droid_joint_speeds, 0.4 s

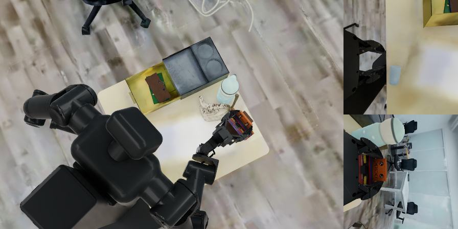R joints 6 -20 32 -85 -20 -16 -37, 481 -203 152, 97 -15 -21, -15 -99 0, 80. L joints 24 38 -52 -121 65 46 65, -1 90 23, 7 -3 -100, -36 -93 0, 49. Camera 9 -213 1981, 14 14 -98, 69 -72 0

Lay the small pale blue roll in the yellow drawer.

[0.00, 0.00, 0.00, 0.00, 0.00, 0.00, 0.00, 0.36, 0.02, -0.02, -0.01, -0.08, 0.01, 0.02, 0.09, 0.35]
